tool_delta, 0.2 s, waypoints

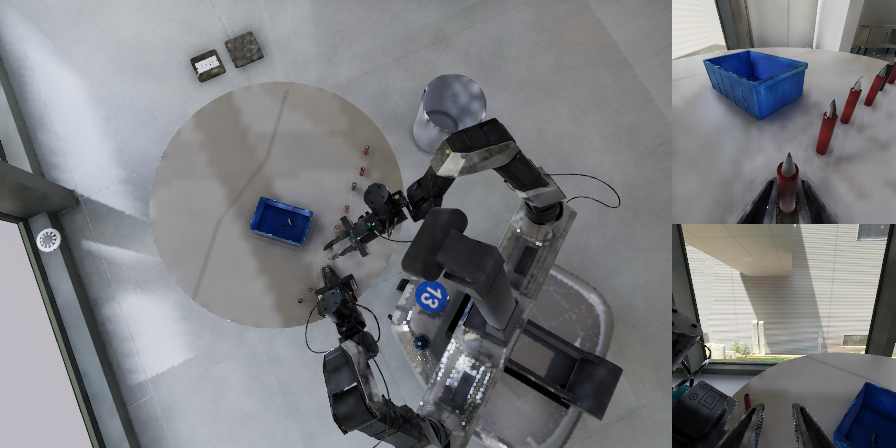R -10 940 112, -83 28 -48, -50 1 87, 21. L -21 1057 78, -33 60 72, 91 -1 42, 10. Camera 1508, 0 98 19, 100 0 0

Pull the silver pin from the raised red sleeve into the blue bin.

R498501506506503498499 L519498487496501504490
